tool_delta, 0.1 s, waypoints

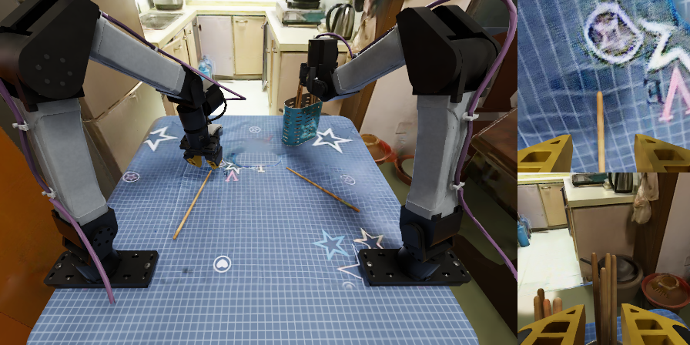R 186 249 781, 19 14 97, 98 2 -20, 19. L -148 429 531, 6 99 12, 98 -4 -21, 37. Camera 478, 0 66 76, 100 0 0

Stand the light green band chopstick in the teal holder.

R490497504499501501501 L499500501500498500499
